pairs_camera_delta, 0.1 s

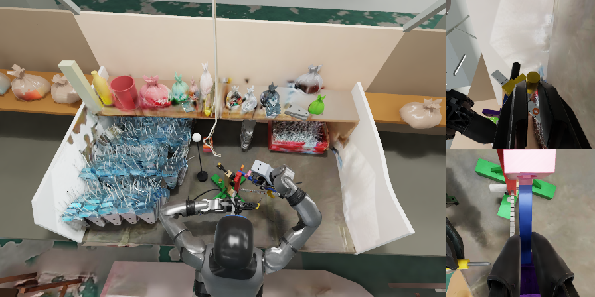R 148 139 966, -45 28 85, 44 -76 48, 10. L 133 237 957, 99 4 15, -15 48 87, 10. Camera 1120, 1 -56 -83

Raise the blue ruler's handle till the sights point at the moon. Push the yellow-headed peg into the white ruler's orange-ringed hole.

R: position x=+2 y=-2 z=+0 rotation rx=-1.1 ry=+1.0 rz=+0.0 grip=-10 | L: position x=+5 y=-4 z=-6 rotation rx=-1.3 ry=+1.1 rz=-1.1 grip=-10
